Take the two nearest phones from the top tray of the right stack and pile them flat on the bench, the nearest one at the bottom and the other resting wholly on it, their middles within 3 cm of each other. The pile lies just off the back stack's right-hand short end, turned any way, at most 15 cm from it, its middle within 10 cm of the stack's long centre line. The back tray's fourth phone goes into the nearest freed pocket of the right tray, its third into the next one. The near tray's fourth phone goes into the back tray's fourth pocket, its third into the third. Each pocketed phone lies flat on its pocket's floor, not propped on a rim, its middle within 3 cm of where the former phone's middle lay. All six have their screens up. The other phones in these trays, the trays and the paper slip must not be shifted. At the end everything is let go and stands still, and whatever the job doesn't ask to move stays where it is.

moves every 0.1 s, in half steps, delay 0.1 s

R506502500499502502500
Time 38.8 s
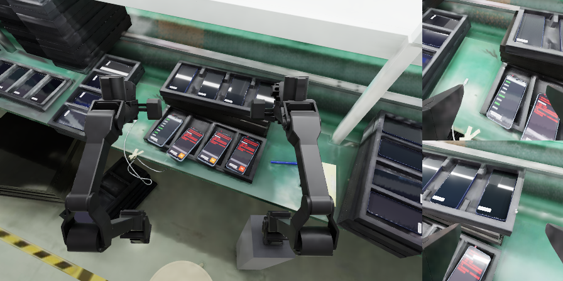C558 R551649378501564577600500499087 L437648380501564576600500498086

R525506498496512505500
R552512497493524508500
R577518493491536513500
R598524484488546516500
R617526474487556521500
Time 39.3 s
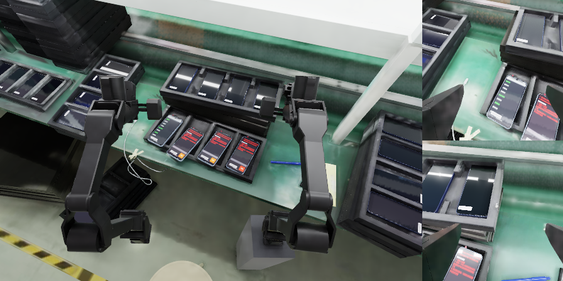C558 R562652377511569572598506480087 L437648380501564576600500498086

R629532460488564524500
R638534444488570526500
R639536427488576529500
R638536410490580531500
R630538395492584530500
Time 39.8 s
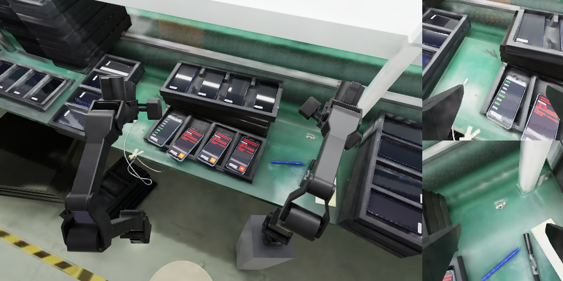C558 R596660364531581550566520427087 L437648380501564576600500498086

R619536383494584529500
R605534371497584529500
R589530368498582527500
R571528368499580526500
R553526374500574524500
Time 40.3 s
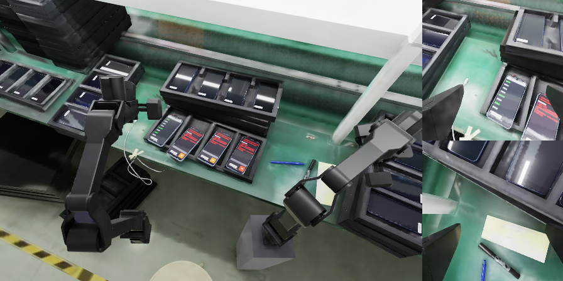C558 R625670330535592518487523404087 L437648380501564576600500498086

R538522382502566520500
R526518399501556517500
R517514419501546514500
R510510440502534510500
R504504464500520506500
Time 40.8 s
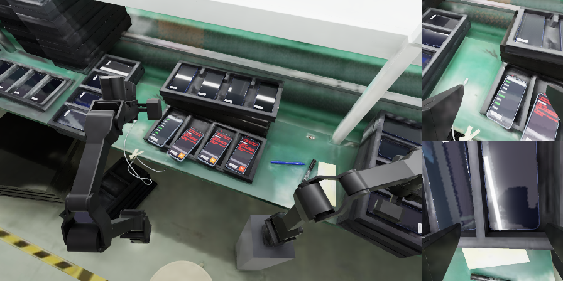C558 R631674308527596505445520419087 L437648380501564576600500498086

R502502486500508503500
hold
hold
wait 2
R497510497500500500489
R494518495500500500489
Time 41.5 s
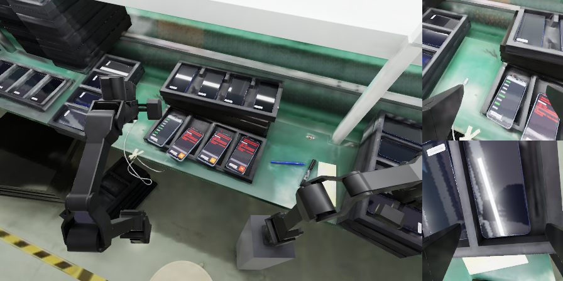C558 R631675304526597503440519422078 L437648380501564576600500498086

R492524493500500503488
R494524495500500503494
R494524495499500502487
R492522493500500500494
R494522495500500500493
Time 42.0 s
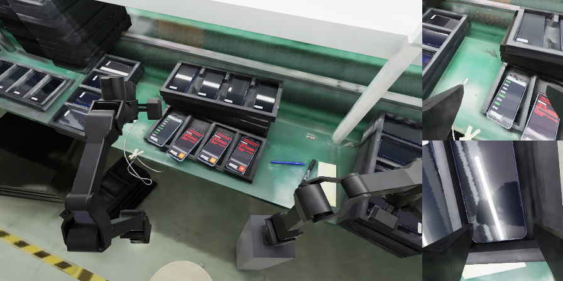C558 R630681303524597503439517422053 L437648380501564576600500498086

R497522497
R500522500
R500522500
R500520500
R500520500
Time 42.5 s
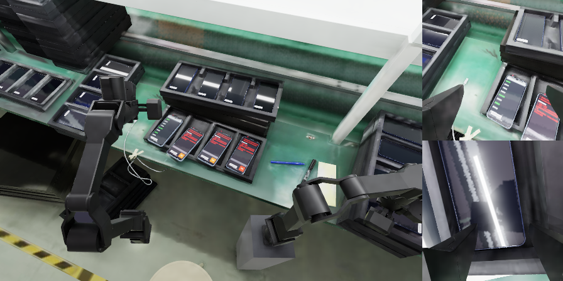C558 R629686302524597503439518423053 L437648380501564576600500498086

R502512504
R503506505
R511500509
R515500513
R512500510
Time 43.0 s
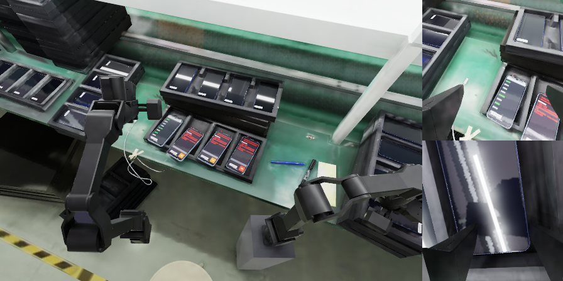C558 R631688304524597503440517422054 L437648380501564576600500498086

R506500508
R501498508
R496498507
R495500509
R491500511
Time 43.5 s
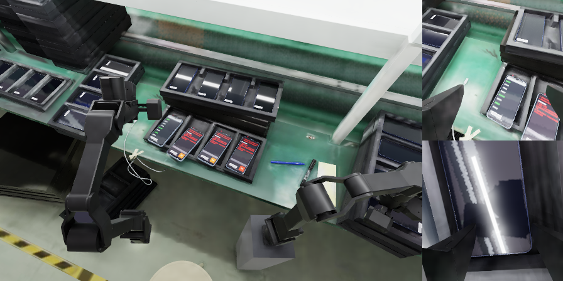C558 R631688304524597501439516422056 L437648380501564576600500498086

R491500511
R491500511
R491500511
R491500511
R495500509
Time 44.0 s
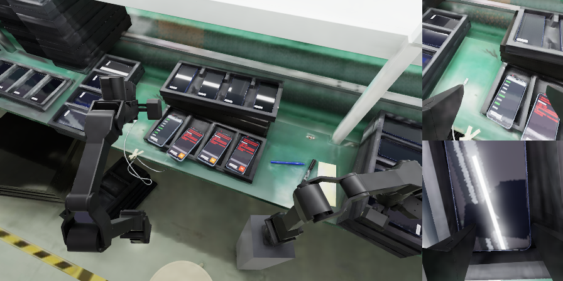C558 R629688305524597501439516422055 L437648380501564576600500498086

R499498507
R497498497
R495498490
R497484492
R499472492
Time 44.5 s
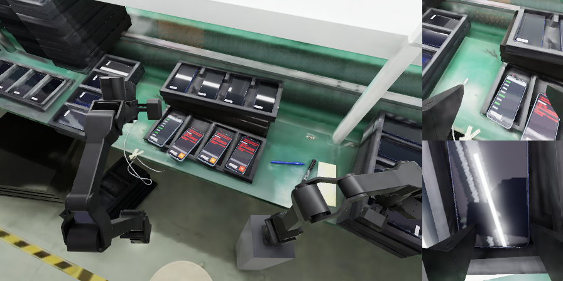C558 R628687305524597503439518422055 L437648380501564576600500498086

R507460492497498500500
R514456496494496500500
R528458495484490500525
R535464493477486499525
R524478494486490498513
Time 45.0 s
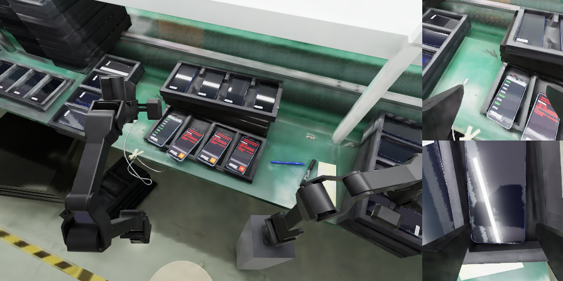C558 R633677304524597496444510418083 L437648380501564576600500498086

R507492498
hold
hold
hold
hold
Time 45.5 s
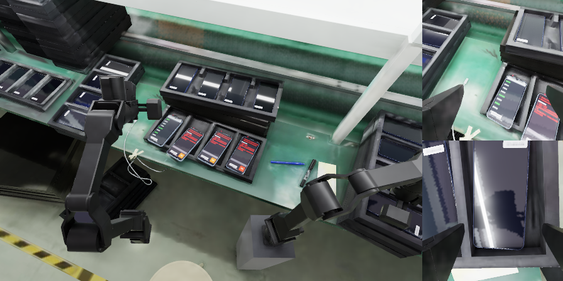C558 R634676303525597494446509416080 L437648380501564576600500498086

R523504488494498498500
R572510462482490490500
R609518438473486485500
R592516442476488488500
R543506471488494495500
R511500493
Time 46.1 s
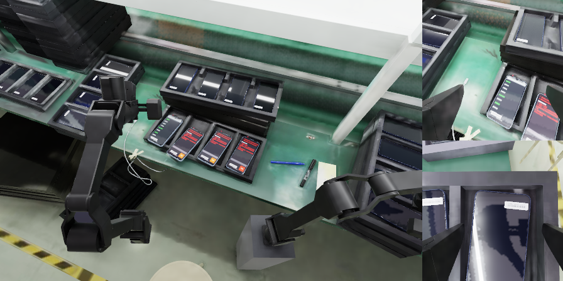C558 R651679293533593483453500412080 L437648380501564576600500498086

hold
hold
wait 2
R497506500500500500484
R496514499500500500484
R504520495
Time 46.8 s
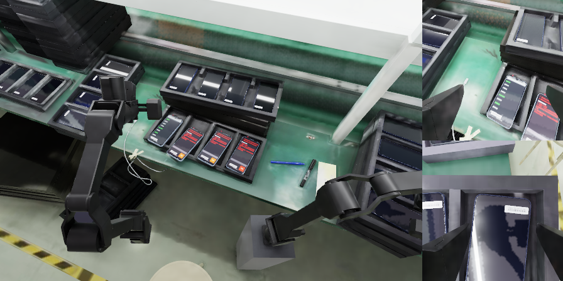C558 R651681293533593483453500412059 L437648380501564576600500498086

R514518493
R514518493
R508520497
R504522498
R500524500
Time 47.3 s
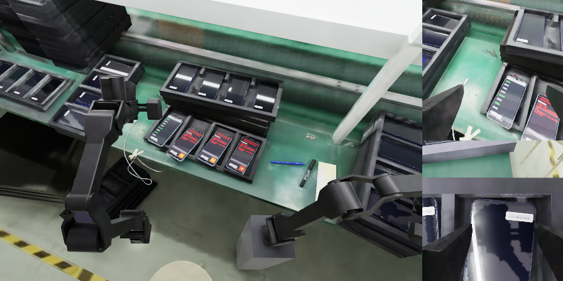C558 R654685292533593483453500412064 L437648380501564576600500498086

R500514500
R499506502
R500502500500500500516
R500502500500500500516
R497500500500500500507
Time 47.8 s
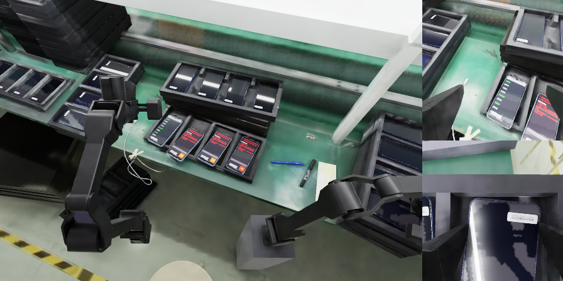C558 R654687292533593483453500412081 L437648380501564576600500498086

hold
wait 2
R501504498
R502504501
R500506500
R500506500
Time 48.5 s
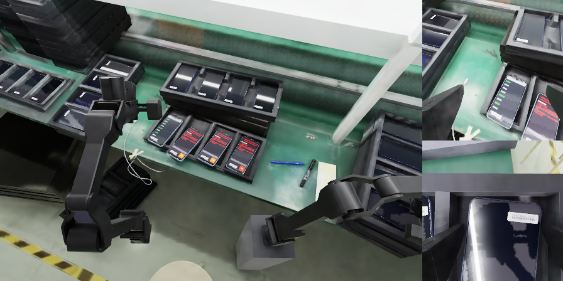C558 R654687292533593483453500412080 L437648380501564576600500498086

R490504505502500504500
R482504508503500508500
R477502512505500510500
R478500513505500510500
R478500510505502510500
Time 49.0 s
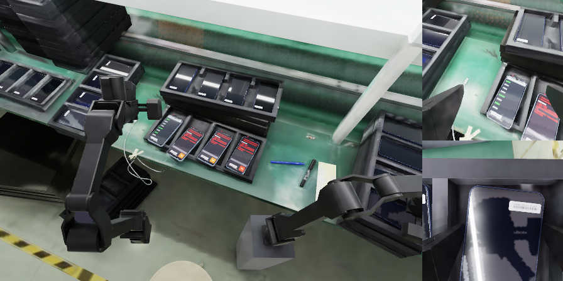C558 R650688294528595485453500411080 L437648380501564576600500498086

R478500510503500508500
R486502507505500510500
R493504502507500511500
R500506500507500511500
R498506499505500512500
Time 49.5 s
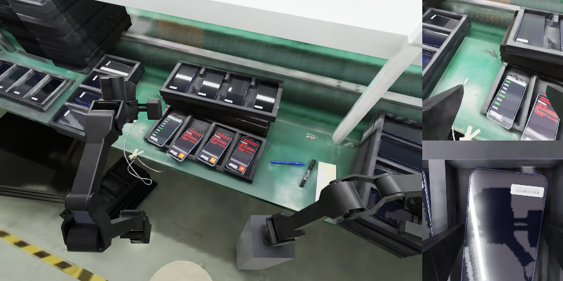C558 R647688295520597490453501412080 L437648380501564576600500498086

R500504500502500507479
R500504500500500503479
R498502499500500500482
R497502497500500500484
R497504497499500502484
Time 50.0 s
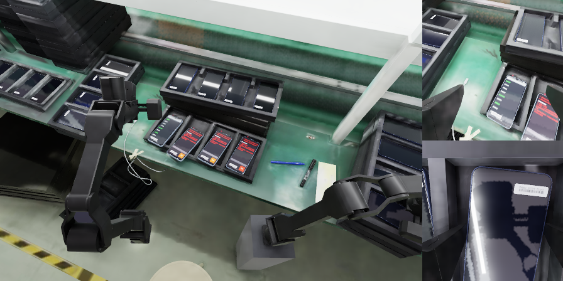C558 R648688296518598492453501412075 L437648380501564576600500498086

R497504497499500502484
R497494500500496503490
R500486500499494502490
R500468500500492500490
R500452500500494500490
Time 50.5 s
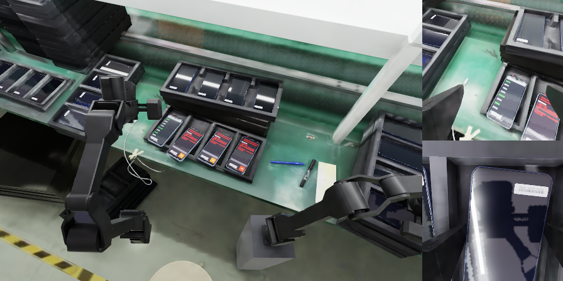C558 R647686296516598491456500410075 L437648380501564576600500498086

R499444502
R502442501
R482446521500486494490
R462450541497474492490
R447450555496464489490
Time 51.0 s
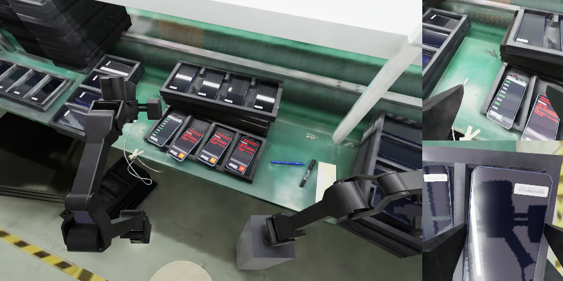C558 R644673299519598493465500406075 L437648380501564576600500498086

R446448557496464489490
R445446555499464489490
R445448555499462489490
R445448555499462489490
R446448557499464489490
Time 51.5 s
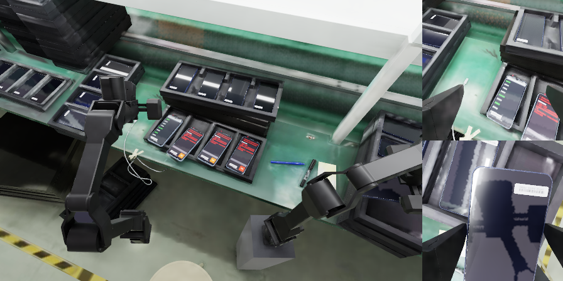C558 R630661313530595499497500400075 L437648380501564576600500498086

R449446554499466489490
R449448551501466490490
R470468529501480493490
R489488509503492497490
hold
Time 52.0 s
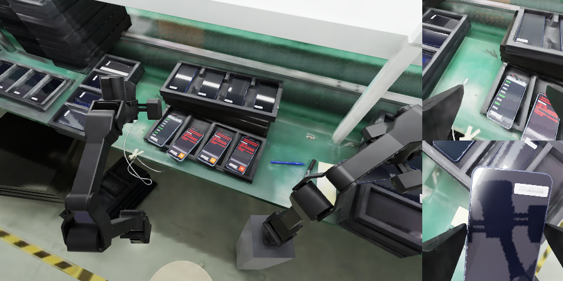C558 R621652322535594506518500402075 L437648380501564576600500498086

hold
hold
hold
hold
R503508515
R506538555502500504490
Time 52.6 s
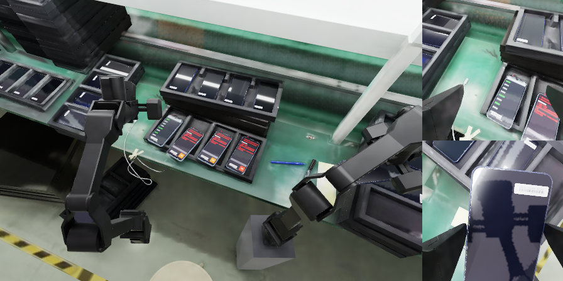C558 R621652323535593507519500402075 L437648380501564576600500498086

R501578606504500511490
R483614649503500515490
R455640669501500517490
R421656669500500516490
R395658650497500513490
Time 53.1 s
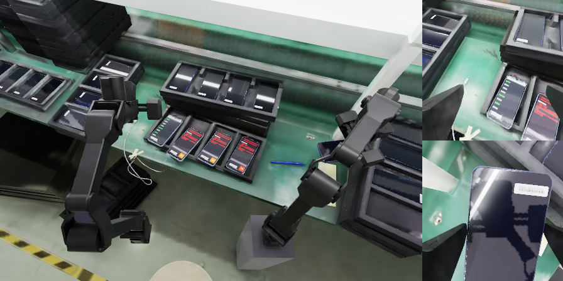C558 R612681358524597508519503402075 L437648380501564576600500498086

R387644616497500510490
R400614580496500507490
R435572542
R474528515
R496504502
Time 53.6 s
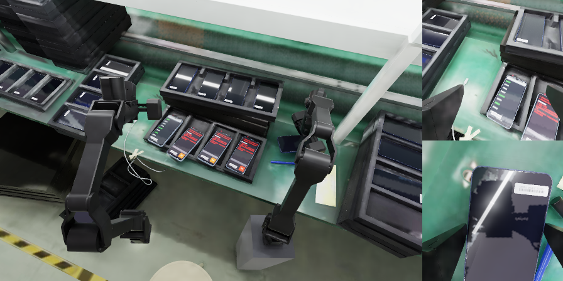C558 R592705376519598505519501402075 L437648380501564576600500498086

hold
hold
hold
R505504510
R507506519
R507508522
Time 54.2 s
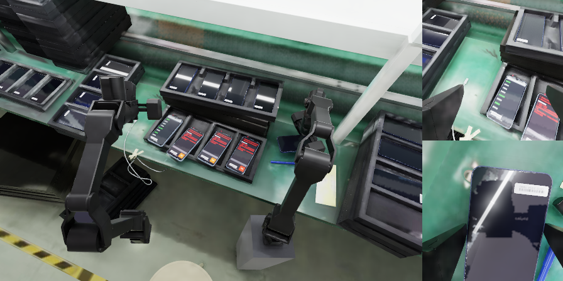C558 R593706378519598505519501402075 L437648380501564576600500498086

R507508522
R507510522
R509510523
R509510523
R509508523
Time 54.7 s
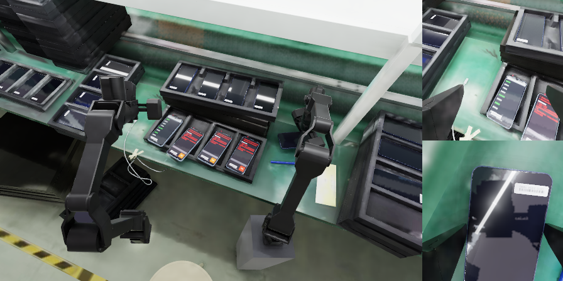C558 R595708383519598505519501402075 L437648380501564576600500498086

R509510521
R507510522
R507512519
R504514520
R504520511
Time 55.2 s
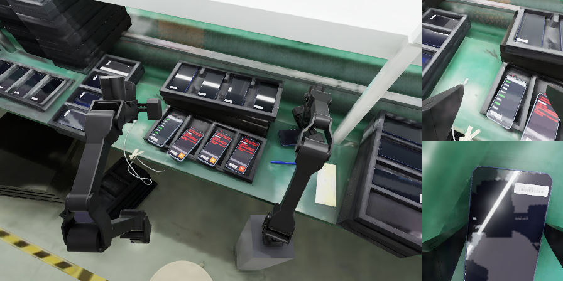C558 R597711388519598505519501402075 L437648380501564576600500498086

R502524504
R500522500
R500518500
R500510500
R498506499
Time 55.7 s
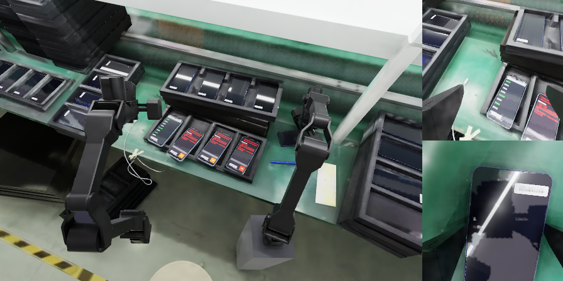C558 R597714389519598505519501402075 L437648380501564576600500498086

R498506496500500500514
R498506496500500500512
R498508496500500500510
R500504497
R498486499
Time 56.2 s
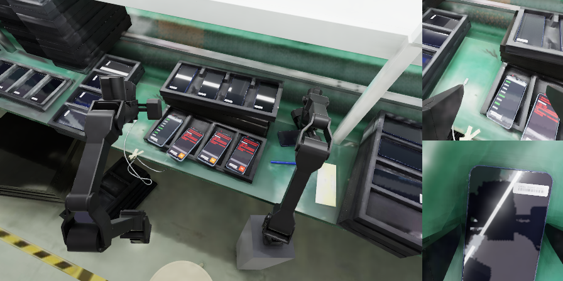C558 R597715389520598506519502402086 L437648380501564576600500498086

R496468499500496500500
R492440501501484496490
R486422501501470490490
R482412503503464487489
R482412503503464487494
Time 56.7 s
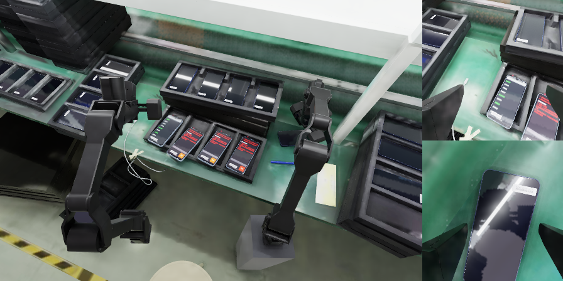C558 R595702389523597510532502405072 L437648380501564576600500498086

R480412502505464488488
R480412502505464488494
R483412501505464488486
R482410503506462490494
R483414501506464490488
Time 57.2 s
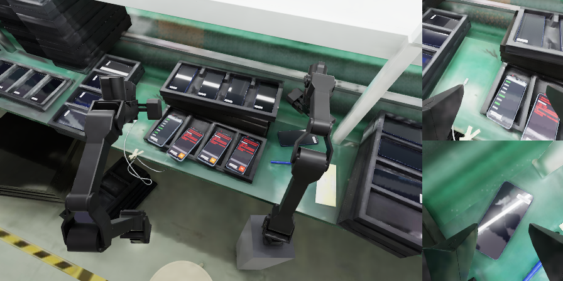C558 R590677390527593524563501422044 L437648380501564576600500498086

R480420502508466491500
R489454501505480494500
R496486499501494498500
hold
hold
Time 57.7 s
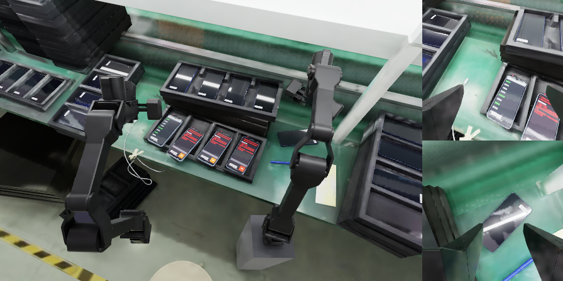C558 R588667390527591532574502433041 L437648380501564576600500498086

hold
hold
R478506523501484496500
R420512569506450487500
R367514600513426479500
R377512582513436482500
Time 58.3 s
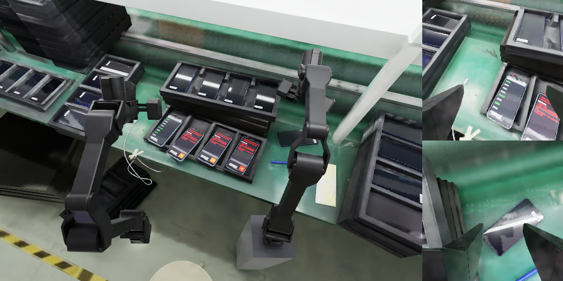C558 R574669401523587543590497456041 L437648380501564576600500498086

R440506536505470491500
R489504507501494498500
R503498500
hold
hold
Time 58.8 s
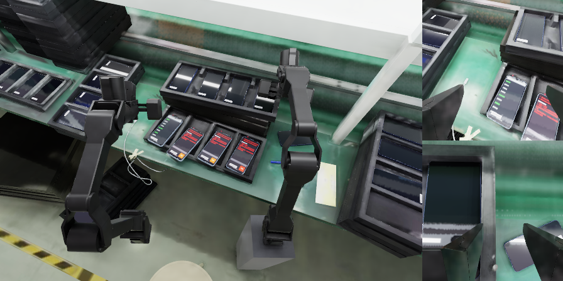C558 R566670406520585548595495469041 L437648380501564576600500498086

hold
R500508497498500499500
R500516497
R498524496
R498522499498498499500
R501520498
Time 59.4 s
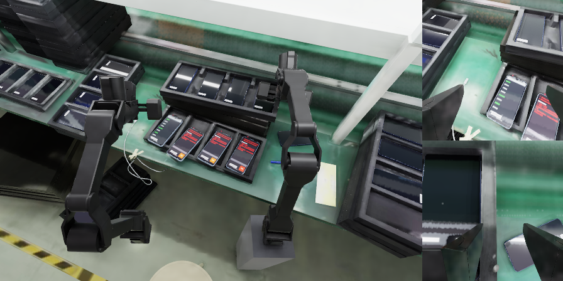C558 R566673405521586548595495469041 L437648380501564576600500498086

R505520497
R505520497
R504518498
R503518500
R501518498
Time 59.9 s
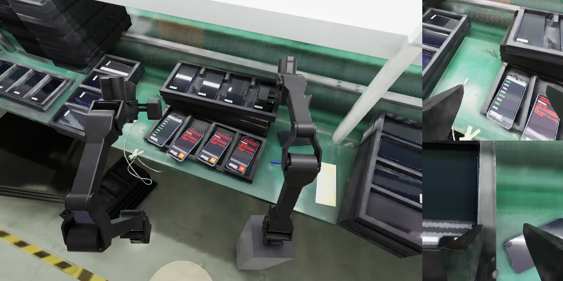C558 R566677405520586548595494469041 L437648380501564576600500498086

R501512498
R500504500
R496502502
R490502502
R486502504
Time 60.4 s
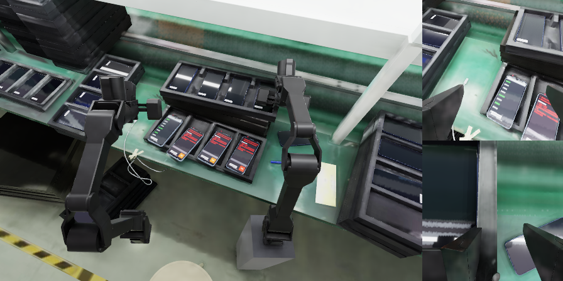C558 R566679405521586547595494469041 L437648380501564576600500498086

R486500507
R486502507
R486504504
R490504502
R493504502
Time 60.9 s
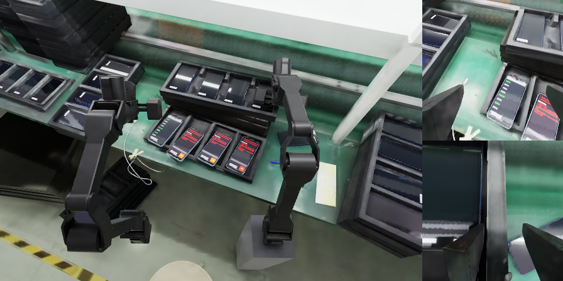C558 R564679405522585547595493469039 L437648380501564576600500498086

R497490500
R500476500
R493466502499500502509
R487462502497500503509
R484472500499500504523
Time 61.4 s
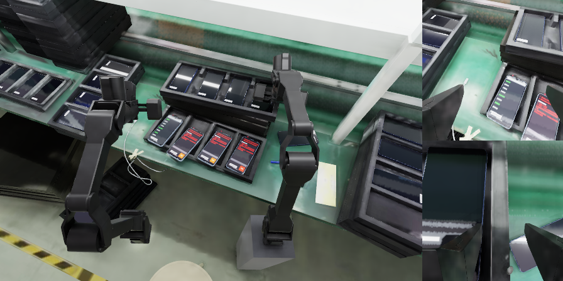C558 R562672406520586547595494469049 L437648380501564576600500498086

R484486500500500503518
R485494503500500503509
R487494502
R490498502
R492496501497500503500
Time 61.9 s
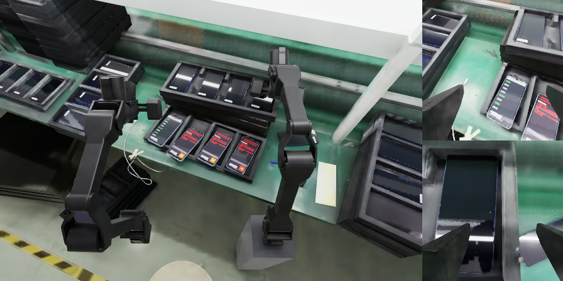C558 R559670406518586547595496469068 L437648380501564576600500498086

R492498501
R492498501499500502518
R493496502500502500518
R493496502499500502509
R493498502
